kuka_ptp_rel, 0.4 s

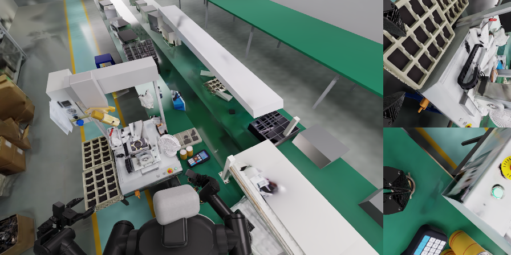R joints -9 -19 34 -112 26 57 43, 451 -58 25, 45 40 -80, 83 -51 21, 0. L joints 21 22 68 -111 -5 30 -93, 269 562 223, 73 -36 -58, -46 -89 -2, 92. Camera -61 -65 1314, 62 -2 -79, -6 -100 -2

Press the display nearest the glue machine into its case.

R: PTP_REL {A1 0.82, A2 -1.46, A3 0.55, A4 -0.38, A5 -2.70, A6 -0.66, A7 -2.90}
